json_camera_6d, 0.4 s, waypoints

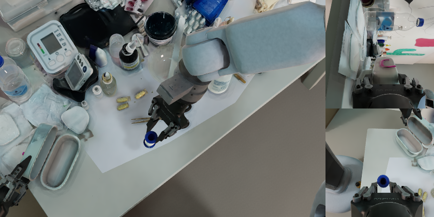R -23 65 1166, -38 57 73, -65 -73 23, 28. L -316 128 1201, 53 -81 24, -3 -30 -95, 62. Camera 1262, 0 -29 -96
{"right": {"position": [-0.023, 0.065, 1.166], "rotation": [-0.662, 0.382, -0.645, -0.646, -0.728, 0.231], "gripper": 0.028}, "left": {"position": [-0.316, 0.128, 1.201], "rotation": [-0.845, -0.501, 0.187, -0.033, -0.301, -0.953], "gripper": 0.062}}

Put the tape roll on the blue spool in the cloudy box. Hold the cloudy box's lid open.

{"right": {"position": [-0.087, 0.074, 1.167], "rotation": [-0.637, 0.394, -0.663, -0.669, -0.709, 0.221], "gripper": 0.000}, "left": {"position": [-0.322, 0.127, 1.206], "rotation": [-0.828, -0.460, 0.321, -0.163, -0.350, -0.922], "gripper": 0.021}}
